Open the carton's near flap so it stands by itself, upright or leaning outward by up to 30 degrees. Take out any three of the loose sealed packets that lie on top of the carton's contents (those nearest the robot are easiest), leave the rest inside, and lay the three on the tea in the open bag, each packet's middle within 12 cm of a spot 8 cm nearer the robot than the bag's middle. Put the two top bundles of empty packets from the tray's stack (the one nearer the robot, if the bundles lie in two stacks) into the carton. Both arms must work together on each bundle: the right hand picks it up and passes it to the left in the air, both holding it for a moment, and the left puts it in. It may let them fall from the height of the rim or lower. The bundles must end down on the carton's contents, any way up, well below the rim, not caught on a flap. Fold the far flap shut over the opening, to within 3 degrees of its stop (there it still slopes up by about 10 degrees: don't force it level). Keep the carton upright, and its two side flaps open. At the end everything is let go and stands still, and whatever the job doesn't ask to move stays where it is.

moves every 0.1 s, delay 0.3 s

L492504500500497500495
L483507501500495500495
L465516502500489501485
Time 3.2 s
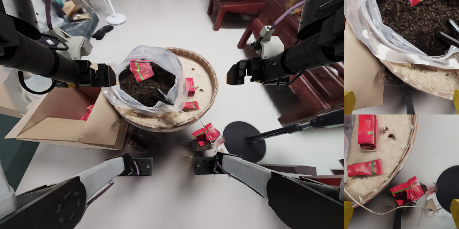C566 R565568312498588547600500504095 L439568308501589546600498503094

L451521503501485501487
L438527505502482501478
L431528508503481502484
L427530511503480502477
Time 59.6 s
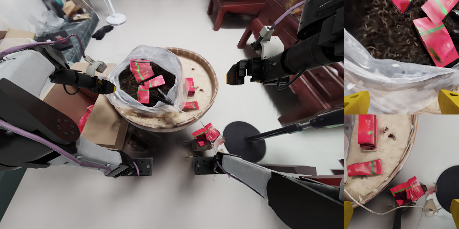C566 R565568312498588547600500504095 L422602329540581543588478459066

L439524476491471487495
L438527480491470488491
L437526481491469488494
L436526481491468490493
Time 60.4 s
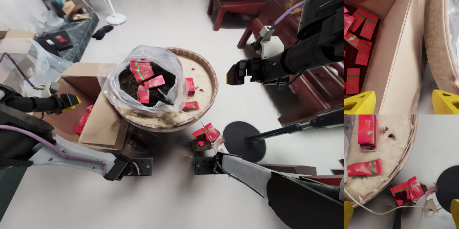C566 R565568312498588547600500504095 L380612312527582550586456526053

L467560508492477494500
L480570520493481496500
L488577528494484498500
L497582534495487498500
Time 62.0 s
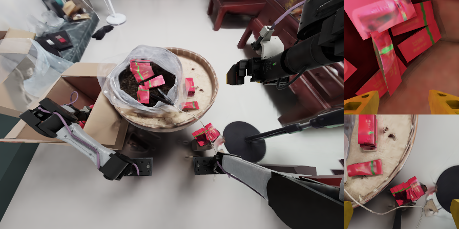C566 R565568312498588547600500504095 L364685331517587547551452571048

L498508499499500503500
L498508499
L499509498
L501508498
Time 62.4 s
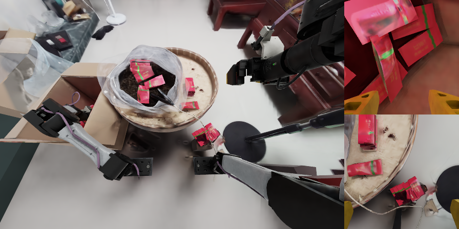C566 R565568312498588547600500504095 L363686332516587548551452571048

L502507497
L502505498
L502504498
L503503498
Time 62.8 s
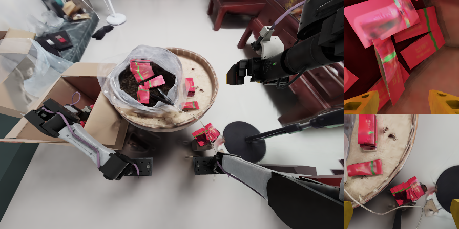C566 R565568312498588547600500504095 L362687333514587547552453571048

L503502498
L502501498
hold
hold
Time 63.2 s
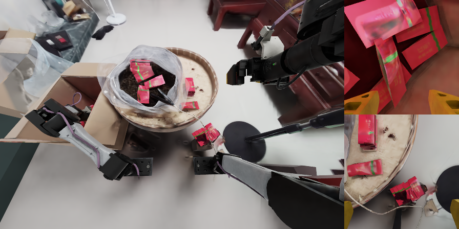C566 R565568312498588547600500504095 L362688332513587547552454572048

hold
L502514499499497495500
L503527497498494491500
L503528498498493491500
L506525501498494492500
L504517506500495494500
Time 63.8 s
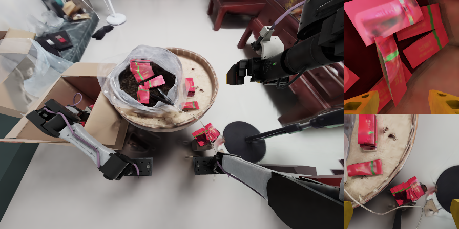C566 R565568312498588547600500504095 L363691332514588546551454573048

L498512511502496496500
L497507510502497497500
L500505510502498497500
L502504510
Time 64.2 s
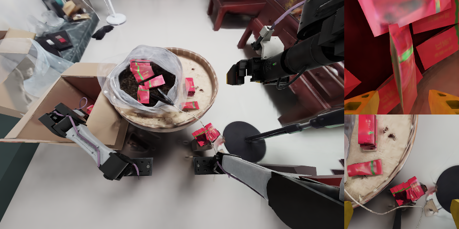C566 R565568312498588547600500504095 L365701330518588543543453577048

L503506511
L504508511
L504510511
L505513512
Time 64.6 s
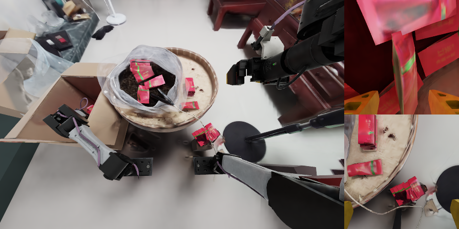C566 R565568312498588547600500504095 L364703332518588544540453578048

L506515512
L506515510502502501500
L507515509502502502500
L507514508502503502500
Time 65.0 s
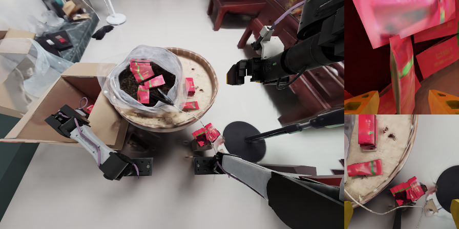C566 R565568312498588547600500504095 L364704333519588544538452579047

L507514508502503502500
L507514507502502501500
L507514507502502501500
L507513507502502501500
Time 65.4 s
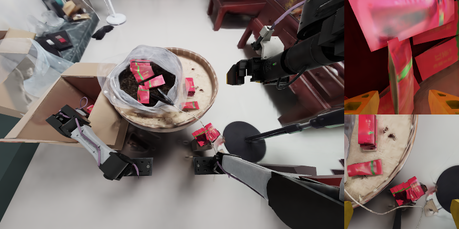C566 R565568312498588547600500504095 L364704334519588544538452579047

L507513507502502501500
L507513507502502501500
L503505503502503501500
L499498500502502501500
L501499503501503501495
L504502506501502501495
L505503509501502501491
L506504511501502501491
L506505511501502501491
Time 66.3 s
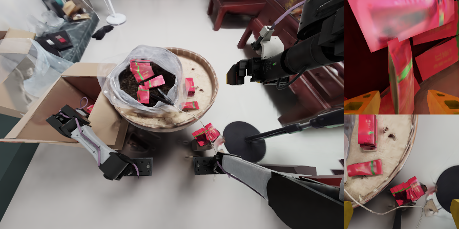C566 R565568312498588547600500504095 L364704334519588544538452579044

L505505510501501500491
L502506508501500500491
L501505508501500500491
L501504507501500500491
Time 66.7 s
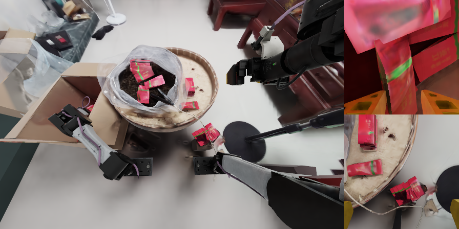C566 R565568312498588547600500504095 L366705336520587544540452578031

L501503507501500500491
L502502508501500500491
L502501509502501500493
L503500510503501500494
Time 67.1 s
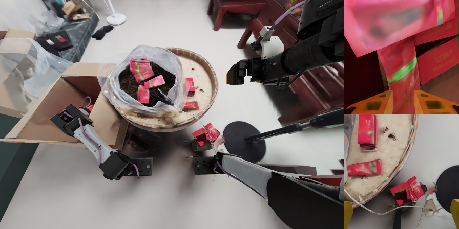C566 R565568312498588547600500504095 L366707336519588544540452578018

L503499510504501499495
L503499511504501499495
L503498512505502500500
L501497513505502500500
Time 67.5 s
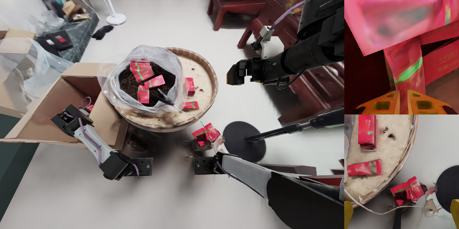C566 R565568312498588547600500504095 L365707335518589542539454580005

L501497512504502501500
L499497505
L496497498
L495497497
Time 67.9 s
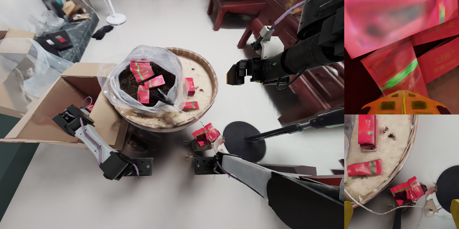C566 R565568312498588547600500504095 L367708338520588544541452578000

L495498496
L495498497
L496498497
L497498498
L499498498
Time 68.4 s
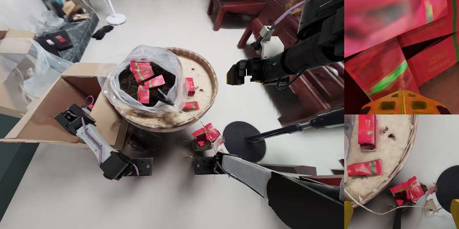C566 R565568312498588547600500504095 L368708339520587545542451576000

L499498499
hold
L498498500
L498498500
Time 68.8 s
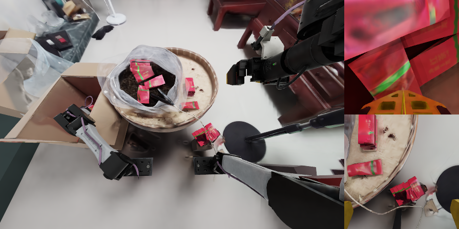C566 R565568312498588547600500504095 L367708339520587545541451577000

L498498501
L498498501
L498498501
L499498502
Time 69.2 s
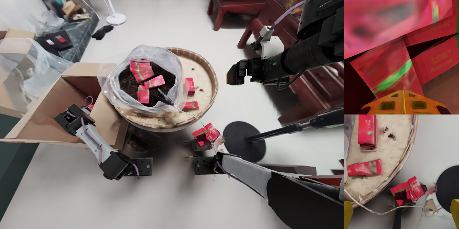C566 R565568312498588547600500504095 L368708338520587544541452577000

L499498502
L499498501
L499498502
L499498501
L499498501
L498491499500499501508
L497483498500498502508
L496472495499497504514
L491462495499497507510
L482457492498495511516
L475456489497493514511
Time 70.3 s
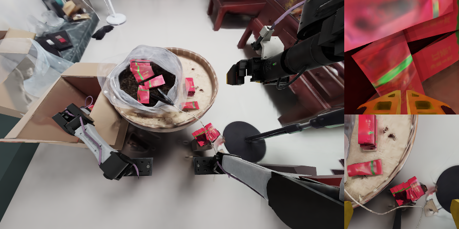C566 R565568312498588547600500504095 L368706337520588543540453578008

L466467485495491517521
L459478483493489519516
L449491480491487523522
L443497476489485525515
